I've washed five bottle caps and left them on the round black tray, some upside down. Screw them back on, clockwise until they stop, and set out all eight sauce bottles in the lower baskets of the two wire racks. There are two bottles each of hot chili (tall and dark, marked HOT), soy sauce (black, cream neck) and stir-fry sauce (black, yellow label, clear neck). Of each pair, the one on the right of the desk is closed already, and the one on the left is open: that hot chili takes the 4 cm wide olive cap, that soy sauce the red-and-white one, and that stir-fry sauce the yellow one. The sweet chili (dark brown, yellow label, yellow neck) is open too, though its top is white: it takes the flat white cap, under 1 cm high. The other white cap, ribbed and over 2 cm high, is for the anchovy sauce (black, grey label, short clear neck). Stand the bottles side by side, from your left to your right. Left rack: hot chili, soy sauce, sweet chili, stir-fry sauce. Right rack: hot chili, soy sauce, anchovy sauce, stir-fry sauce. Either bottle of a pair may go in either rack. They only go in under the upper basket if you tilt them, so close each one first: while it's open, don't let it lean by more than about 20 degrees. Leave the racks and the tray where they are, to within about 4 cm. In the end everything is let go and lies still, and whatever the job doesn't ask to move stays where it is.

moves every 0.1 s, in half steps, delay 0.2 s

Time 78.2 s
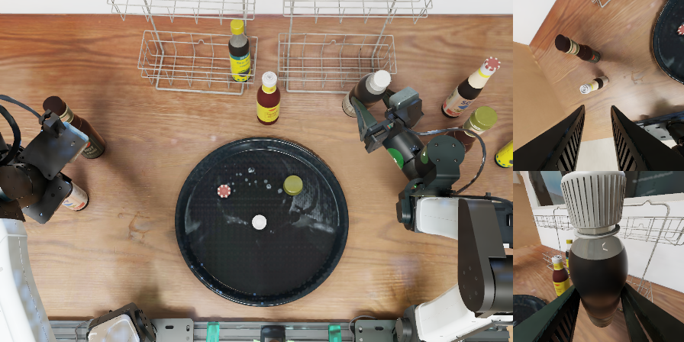C571 R554673352453497588588492546051 L419661305483590540580536453036

R483526552496496495490
R486530537495498497490
R487528526495498497490
R490526519495498497490
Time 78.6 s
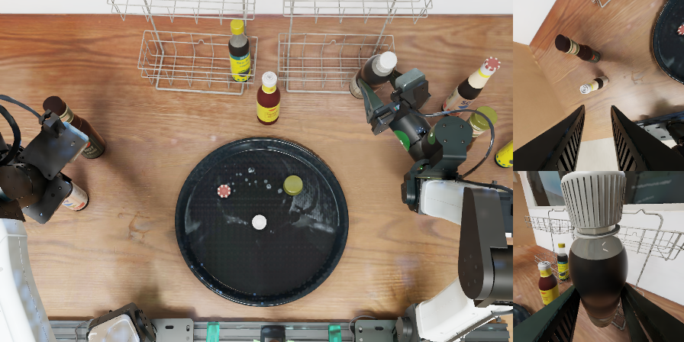C571 R554672358452497588588490547051 L419661305483590540580536453036

R494524518496498495490
R493526516
R493524516
R493522511
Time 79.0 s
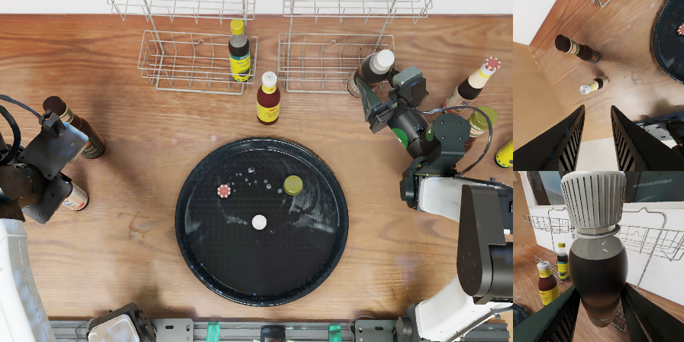C571 R554672359452497588587489547051 L419661305483590540580536453036

R495512507
R498504504
hold
hold
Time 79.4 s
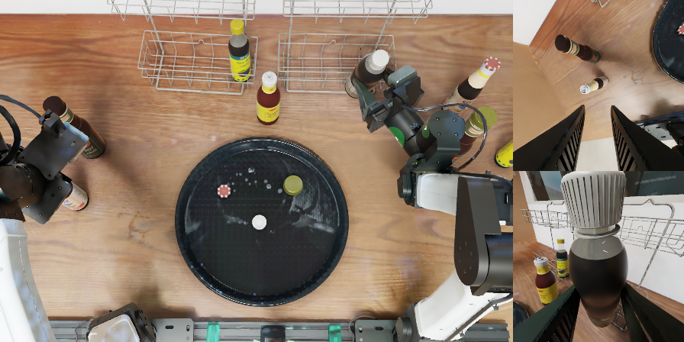C571 R553675360452499587587488548051 L419661305483590540580536453036

hold
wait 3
R500500516504500502490 L523510502497500497517
R501500533508500501490 L544520503493502495517
R503502554518502500490 L587540502487504493508
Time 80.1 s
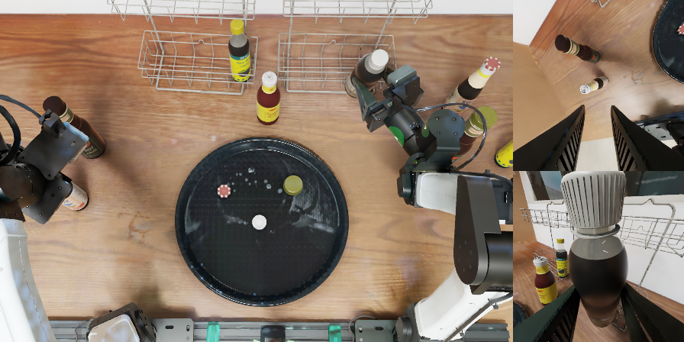C571 R553675362451498587587488548051 L420662305484590540580536451049

R505500566524502501490 L614554498482504491500
R506510562527502499490 L635566491477500490500
R507520553528502500490 L639570490477494490500
R506526539518502500490 L639572490475490492500
